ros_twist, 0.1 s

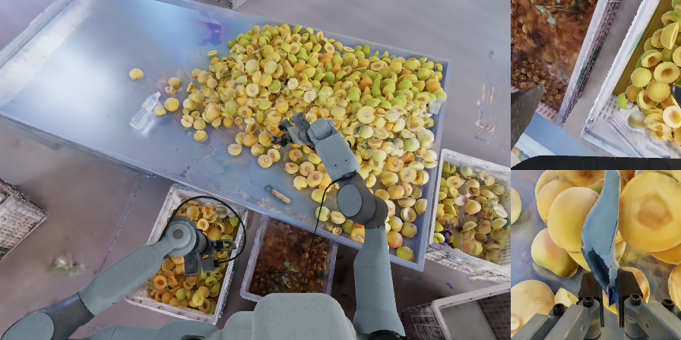R 784 6 422, 34 56 -75, 73 -67 -17, 9. L 293 201 467, 9 -30 -95, -12 95 -30, 101. Camera 73 59 1528, 46 2 -89, 0 -100 -2

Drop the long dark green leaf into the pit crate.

right_twist: {linear: {x: 0.000, y: 0.000, z: 0.000}, angular: {x: 0.00, y: 0.00, z: 0.00}}
right_gripper: {position: 0.000}
left_twist: {linear: {x: 0.000, y: 0.000, z: 0.000}, angular: {x: 0.00, y: 0.00, z: 0.00}}
left_gripper: {position: 0.101}
